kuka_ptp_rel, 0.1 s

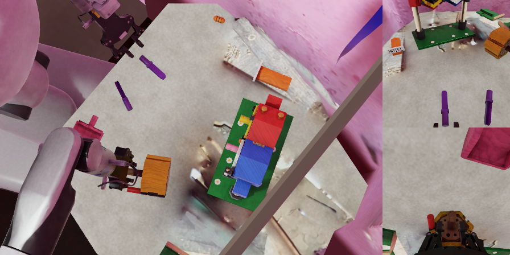R joints 76 49 -104 -130 -42 -8 74, 292 -117 69, 26 5 -96, -13 99 2, 28. L joints 65 10 1 -136 8 16 -16, 208 160 44, 72 -32 -62, -42 -91 -3, 26. Camera 459 -202 1343, -5 17 -98, 96 29 0

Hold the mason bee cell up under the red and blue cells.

R: PTP_REL {A1 -0.18, A2 -0.73, A3 -0.16, A4 0.94, A5 -0.01, A6 -0.09, A7 0.08}
R: GRIP(28.6)
L: PTP_REL {A1 -1.03, A2 -0.08, A3 0.31, A4 0.96, A5 0.13, A6 0.02, A7 0.05}
L: GRIP(26.4)
